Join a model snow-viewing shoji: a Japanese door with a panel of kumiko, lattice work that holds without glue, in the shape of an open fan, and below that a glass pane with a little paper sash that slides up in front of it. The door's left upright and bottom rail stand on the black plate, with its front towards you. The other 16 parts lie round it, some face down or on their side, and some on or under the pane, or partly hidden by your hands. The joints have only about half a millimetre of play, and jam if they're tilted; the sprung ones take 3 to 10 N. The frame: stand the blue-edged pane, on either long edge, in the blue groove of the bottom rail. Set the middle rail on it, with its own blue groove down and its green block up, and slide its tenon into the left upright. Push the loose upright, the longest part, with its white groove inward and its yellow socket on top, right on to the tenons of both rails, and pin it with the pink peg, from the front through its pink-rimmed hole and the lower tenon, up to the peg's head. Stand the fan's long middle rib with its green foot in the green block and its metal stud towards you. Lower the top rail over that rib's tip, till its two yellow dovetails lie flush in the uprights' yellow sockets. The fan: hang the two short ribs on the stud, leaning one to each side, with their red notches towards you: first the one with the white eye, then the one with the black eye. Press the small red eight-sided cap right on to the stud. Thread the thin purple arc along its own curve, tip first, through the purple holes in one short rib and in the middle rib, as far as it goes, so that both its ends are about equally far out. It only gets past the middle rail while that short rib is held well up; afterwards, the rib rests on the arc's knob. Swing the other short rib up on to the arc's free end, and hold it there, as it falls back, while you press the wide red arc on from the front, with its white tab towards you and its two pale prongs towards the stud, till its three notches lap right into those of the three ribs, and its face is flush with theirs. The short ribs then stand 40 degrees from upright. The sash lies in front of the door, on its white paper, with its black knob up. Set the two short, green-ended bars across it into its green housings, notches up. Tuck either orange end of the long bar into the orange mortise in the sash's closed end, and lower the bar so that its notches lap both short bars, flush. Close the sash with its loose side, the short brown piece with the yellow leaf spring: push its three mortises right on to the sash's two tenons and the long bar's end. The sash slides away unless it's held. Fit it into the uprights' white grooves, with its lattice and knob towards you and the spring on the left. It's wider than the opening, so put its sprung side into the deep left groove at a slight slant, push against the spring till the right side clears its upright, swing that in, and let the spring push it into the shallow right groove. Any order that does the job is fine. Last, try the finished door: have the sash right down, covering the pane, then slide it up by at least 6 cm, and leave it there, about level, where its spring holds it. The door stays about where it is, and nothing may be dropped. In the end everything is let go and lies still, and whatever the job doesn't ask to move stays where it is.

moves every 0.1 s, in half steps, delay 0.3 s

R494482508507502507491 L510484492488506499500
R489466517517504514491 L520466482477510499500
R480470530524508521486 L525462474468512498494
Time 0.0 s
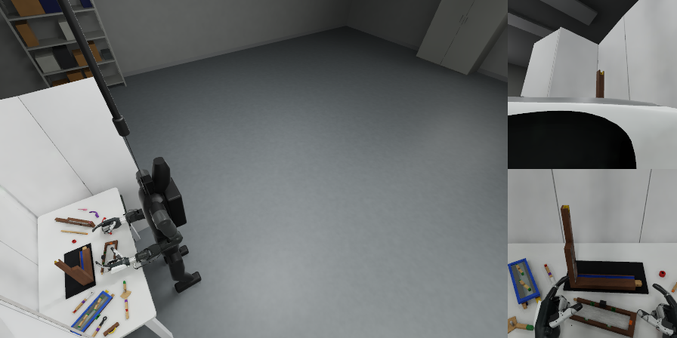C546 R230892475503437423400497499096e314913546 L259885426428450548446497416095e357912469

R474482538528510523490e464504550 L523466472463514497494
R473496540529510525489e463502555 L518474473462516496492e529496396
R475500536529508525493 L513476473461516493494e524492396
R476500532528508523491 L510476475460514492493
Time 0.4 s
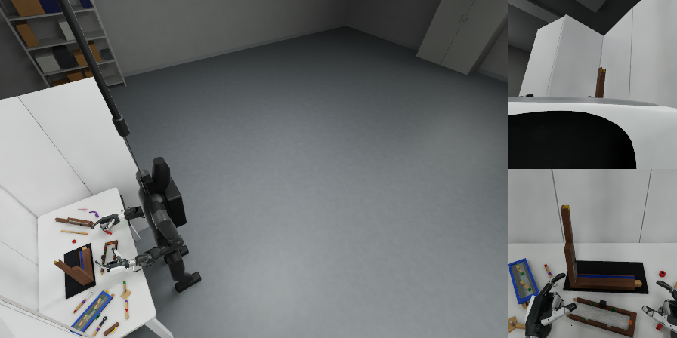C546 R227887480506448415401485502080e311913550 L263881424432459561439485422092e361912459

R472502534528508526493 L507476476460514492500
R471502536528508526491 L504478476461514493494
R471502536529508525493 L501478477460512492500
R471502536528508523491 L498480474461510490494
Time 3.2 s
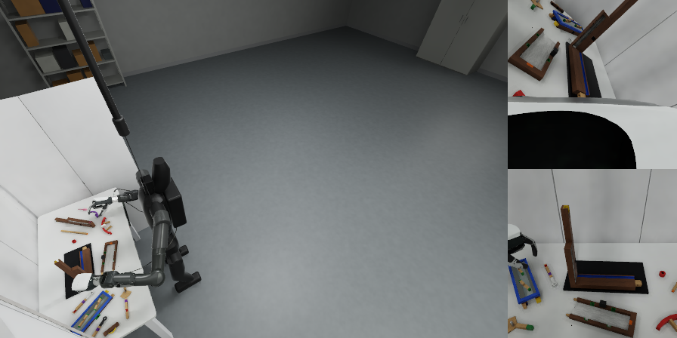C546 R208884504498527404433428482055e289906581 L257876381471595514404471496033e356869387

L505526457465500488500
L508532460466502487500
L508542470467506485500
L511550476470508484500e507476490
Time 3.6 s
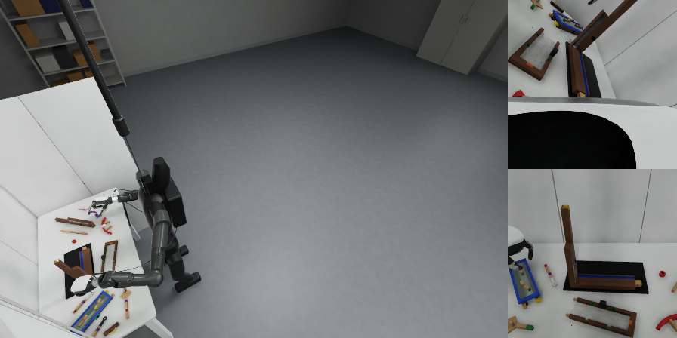C546 R208884504498527404433428482055e289906581 L258882372480597490402480501033e357865384

L511550483476508486500e509474490
L512536479479504488500
L508524481486502493500
L504520491492502497500
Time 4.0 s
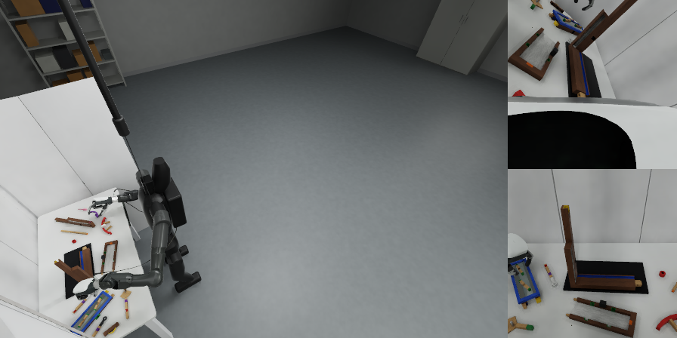C546 R208884504498527404433428482055e289906581 L261894369491595472401493510033e357863383

L503520495495502497500e503484495
L502520497e503480492
L503512492495500497500
L499500490
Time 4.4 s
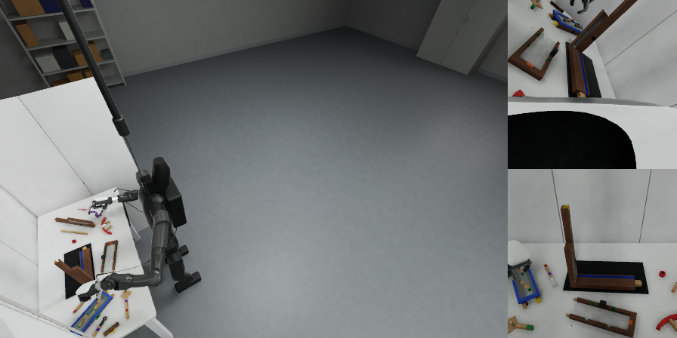C546 R208884504498527404433428482055e289906581 L262899367494594465401498512033e358861383

L497500493494500501500
L499506494
L499508494497502501500e499484494
L498504496e499482494
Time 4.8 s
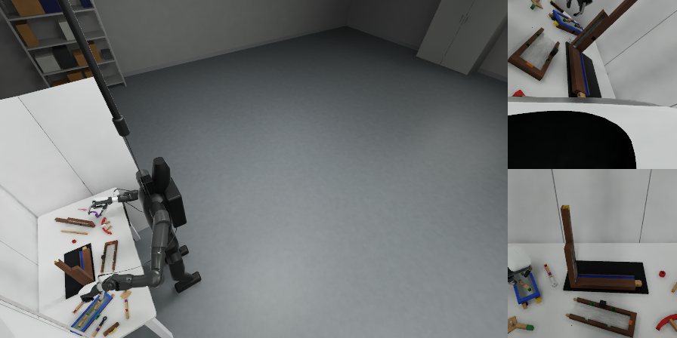C546 R208884504498527404433428482055e289906581 L263902366496593463401501512033e359860382

L500496493
L493484493
L492486497
L494490498
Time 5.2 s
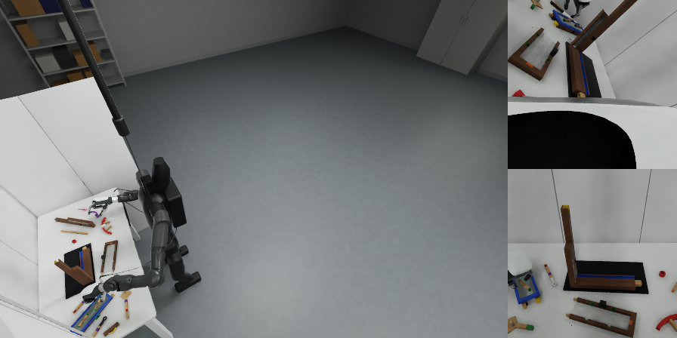C546 R208884504498527404433428482054e289906581 L264905366497593463401503513033e359858382

L496494499
L497496501
hold
hold
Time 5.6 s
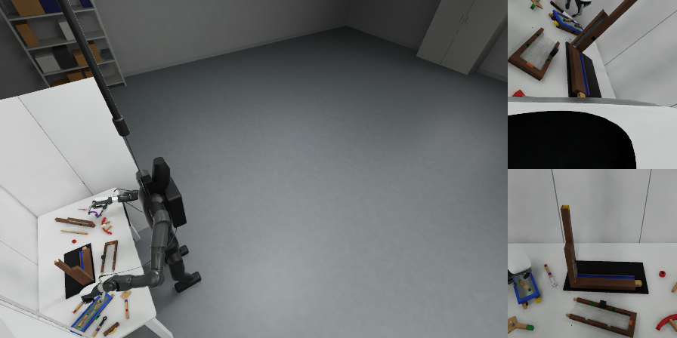C546 R208884504498527404433428482054e289906581 L264904365496592462401502513033e359858382

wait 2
L498516499
L498528499
L499534497
L501536503
L502526504
L502520504e497494498
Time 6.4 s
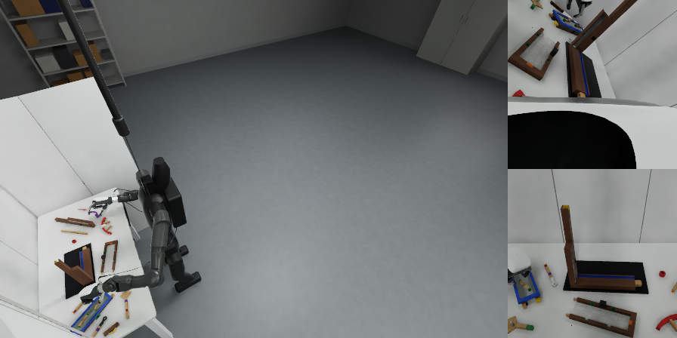C546 R208884504498527404433428482054e289906581 L263905364495592461401500513033e358859382

L502520501e497492498
L504518498
L498510492498498499489
L495512489498500499489
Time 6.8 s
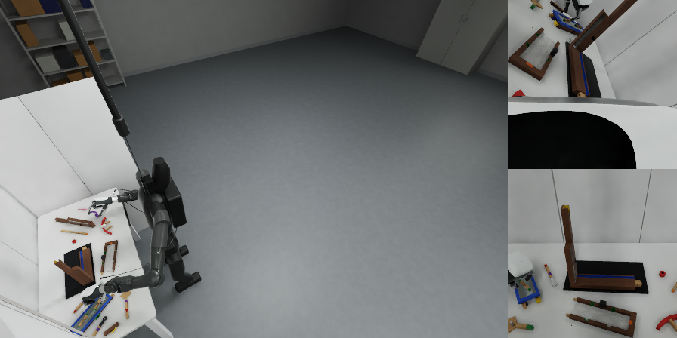C546 R208884504498527404433428482054e289906581 L263911366496593462401501514033e358860382

L494510494500500500495
L497508501
L498506506
L499506504
